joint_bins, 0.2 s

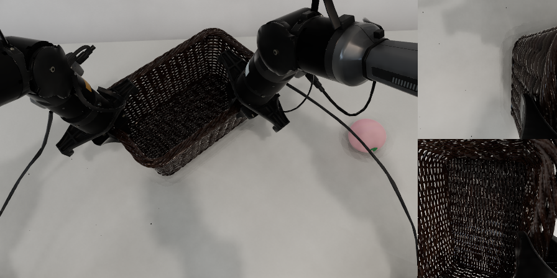R joints 36 109 -75 6 42 81, 353 -43 111, 23 26 -94, -73 -59 -34, 15. L joints -21 95 -57 -4 43 -58, 316 159 107, 21 -19 -96, 61 -75 28, 13. Camera 7 -10 606, 50 4 -87, -2 -100 -5

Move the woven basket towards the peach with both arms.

131 111 155 125 117 142 0 114 122 134 131 125 121 0
